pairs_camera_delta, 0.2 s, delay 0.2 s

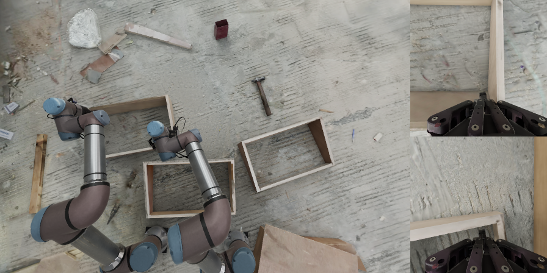R -232 19 1091, -1 18 98, 3 98 -18, 0. L -677 -127 1052, -5 2 100, -98 17 -5, 0. Camera 1120, 0 -18 -98

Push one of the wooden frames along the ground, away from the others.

R: position x=+9 y=+16 z=+1 rotation rx=-0.2 ry=+0.4 rz=-2.0 grip=-1 | L: position x=-28 y=-7 z=+3 rotation rx=+0.3 ry=-0.7 rz=-1.0 grip=-1
